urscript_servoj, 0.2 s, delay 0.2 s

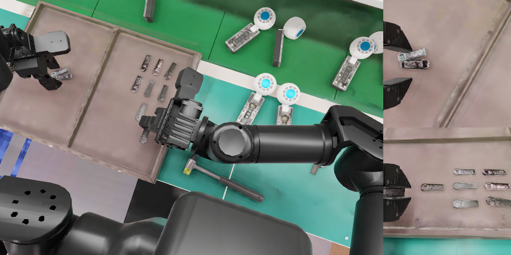R joints -68 -11 95 -116 -149 -21 -63, 245 213 80, 2 48 -88, -2 -88 -48, 15. L joints -53 102 -73 -117 18 42 -53, 307 536 44, 7 8 -99, -88 -47 -10, 44. Camera 143 52 862, 16 6 -98, 31 -95 -1
servoj([-1.1789, -0.1881, 1.6506, -2.0245, -2.6055, -0.3622, -1.1055]) # right
rq_move(219) # right
servoj([-0.9279, 1.7884, -1.2684, -2.0350, 0.3176, 0.7271, -0.9187]) # left
rq_move(151) # left

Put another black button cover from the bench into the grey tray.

servoj([-1.0820, -0.0640, 1.6526, -1.8655, -2.5252, -0.3293, -1.0795]) # right
rq_move(237) # right
servoj([-0.9296, 1.7894, -1.2688, -2.0374, 0.3187, 0.7277, -0.9177]) # left
